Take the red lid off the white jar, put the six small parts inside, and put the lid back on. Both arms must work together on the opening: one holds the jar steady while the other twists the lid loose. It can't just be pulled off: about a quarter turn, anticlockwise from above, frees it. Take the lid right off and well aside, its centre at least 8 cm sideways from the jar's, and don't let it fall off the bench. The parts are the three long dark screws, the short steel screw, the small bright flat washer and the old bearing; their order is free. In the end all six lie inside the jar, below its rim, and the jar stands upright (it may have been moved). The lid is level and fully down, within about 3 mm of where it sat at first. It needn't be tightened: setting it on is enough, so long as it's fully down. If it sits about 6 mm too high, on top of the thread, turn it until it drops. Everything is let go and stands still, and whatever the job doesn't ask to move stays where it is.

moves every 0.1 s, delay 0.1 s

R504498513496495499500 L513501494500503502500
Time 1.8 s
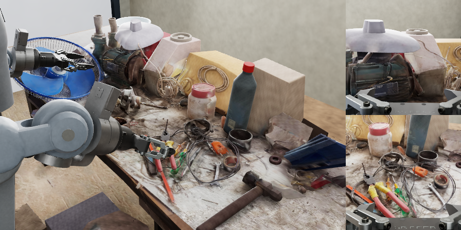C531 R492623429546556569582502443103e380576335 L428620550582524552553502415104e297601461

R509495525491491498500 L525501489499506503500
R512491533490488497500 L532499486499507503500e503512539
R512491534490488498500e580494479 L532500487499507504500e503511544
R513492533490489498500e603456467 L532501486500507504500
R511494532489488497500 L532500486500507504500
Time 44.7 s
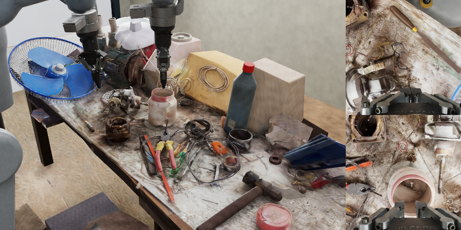C531 R495622509498600498498502600016e495515425 L441628531512599496406513532003e361524569

R513494484500504500500 L515480493
R514498483501504500500 L521487494501500501498
R518500478501505499500e502492479 L527490491
R525500472501507499500e502492475 L535492488501501501498
R523499474501506499500 L534496491
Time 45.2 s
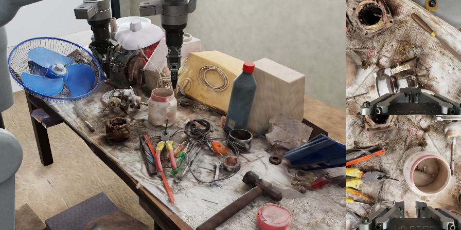C531 R503622499499600499506501600016e497512415 L451621526510599496406511533003e370523567

R523500473501506500500 L535499489500500502498
R522501473501506500500 L534499490
R524500474501507499500 L535499490501500502498
R524500475501506499500 L534499490e537496480
R525500475501506499500 L535499488501500502498e537496478
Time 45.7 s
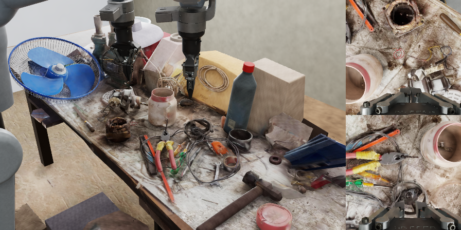C531 R515622486499600501517499599016e498512403 L468621519506600497406507534003e388523560

R525500475501507499500 L535499492
R527500477501507499500 L535500491501500502498
R529500478501507499500 L534501490
R531500479501507499500 L536500490500500502498
R532500479501507499500 L535500490500500502498
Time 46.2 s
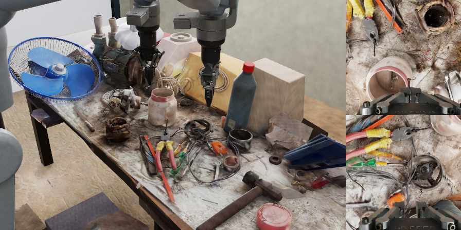C531 R527623473501600502528497596016e497513393 L485622513503600498407503536003e405524548

R533500481501507500507 L522499495
R533501481501507500507 L508499500
R534502483501507499510 L500499503
R534502484501507499507 Le502493497
R535501486502507500510 Le502493497
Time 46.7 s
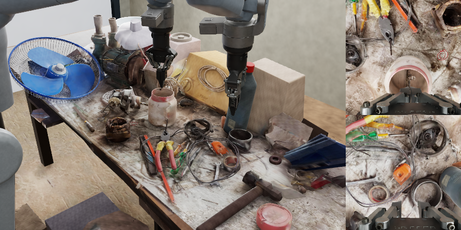C531 R544624464502600504539495592027e497515389 L492623511502600498406502535003e412526542

R536501487502507500507 L501498501
R537502487501507499510 L501498499
R536502489501507499506
R535506490502508500511
R535511490502509499508
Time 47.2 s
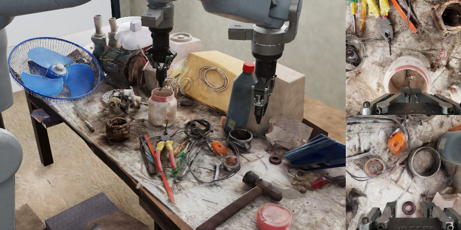C531 R561626458502600507549493587040e499520392 L492622511502600498406502535003e412525541

R528520491501508499506
R521526494501506500500
R511529496501504500500
R506526498501504500500
R502521500500503500500
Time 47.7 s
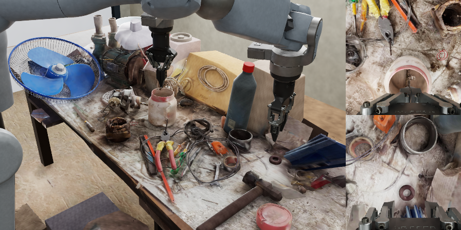C531 R570638454504600508557491582046e500527397 L493622511502600498406502535003e412524541

R502511501
R501509501
R502510501501502500500
R500511501 Le501495498
R501508501 Le501495498
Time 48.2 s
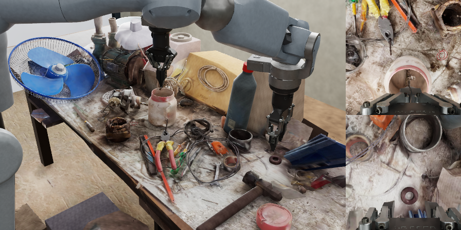C531 R570644454504600508558491581046e500530398 L492622511502600498406502535003e412524541

R501506502
R501506502500501499500
R501505502
R500506501500501500500
R500506501
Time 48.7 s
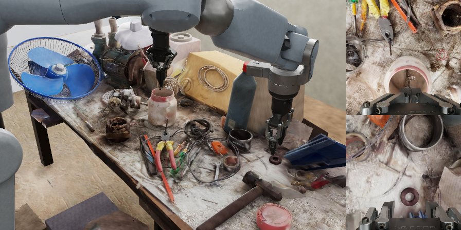C531 R570647454504600508559491580046e500532399 L493622511502600498406502535003e412523541

R501503501
R501499502
R500499502
R500499502
R500499502
R501499502
R501499502
R501499501
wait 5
L500511500
L500522500
L498529500
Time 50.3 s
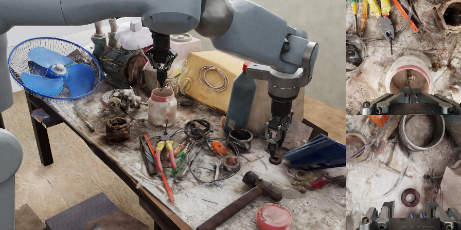C531 R570648454504600508560491580046e500533400 L493624511502600498406503535003e412524540

L499526500
L500522500
L500513500
L500510500e500513500
L501510501e500514500
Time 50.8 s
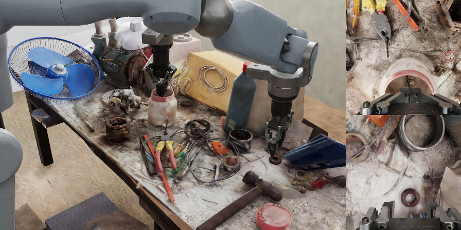C531 R570648454504600508560491580046e500533400 L493635511502600498407502536003e414530540

L499512500
L500509501
L501507501
L500508500
L500508501
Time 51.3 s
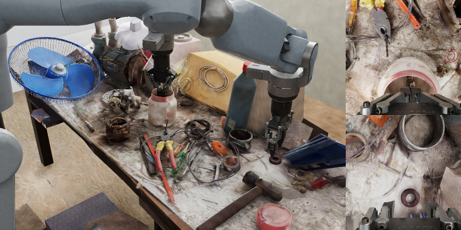C531 R570648454504600508560491580046e500533400 L493639512502600498406502535003e414535540

L500507501e500511500
L500504500501500500514e500510500
L499501499500500501508
L500500499500500500506
hold
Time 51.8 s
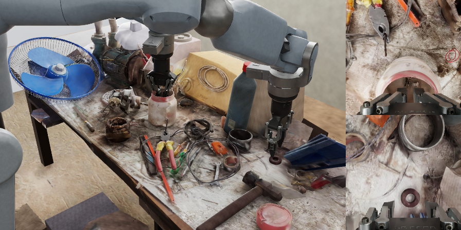C531 R570648454504600508560491580046e500533400 L493641512501600499407502536011e414538539

hold
hold
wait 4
R500502501
R500505501
R500507501
